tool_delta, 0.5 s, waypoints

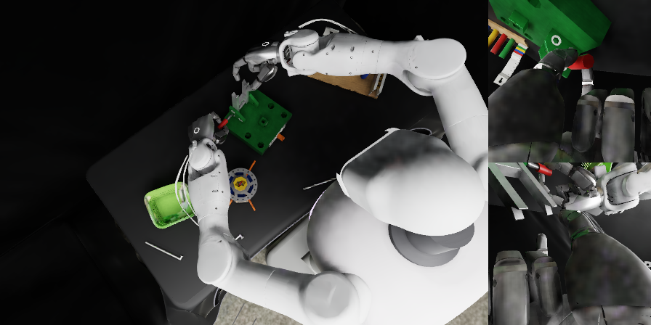R -8 962 444, -43 80 -43, 66 -5 -75, 35, tips -45 -74 197, -42 -118 197, -22 -78 94, -2 -80 88, 17 -86 79. L -85 1117 361, 37 87 34, -67 0 74, 13, tips -48 85 188, -48 108 189, -27 82 91, -7 83 86, 12 89 76. Camera 1208, -1 98 20, 100 1 0

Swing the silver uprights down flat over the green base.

R514489491505514496503t500500500i500500500 L500500500500500500487t500500500i500500500
